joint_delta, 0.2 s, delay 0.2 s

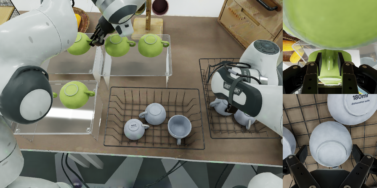R joints -43 -18 52 -149 20 134 90, 412 -305 39, -2 1 -100, -99 11 2, 87. L joints -5 28 -28 -84 45 85 52, 617 271 161, -1 65 -76, -100 -2 0, 31. Camera -8 4 855, 47 6 -88, 6 -100 -3

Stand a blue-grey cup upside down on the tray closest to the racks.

R498496504498502498520460 L496509502509499495486499
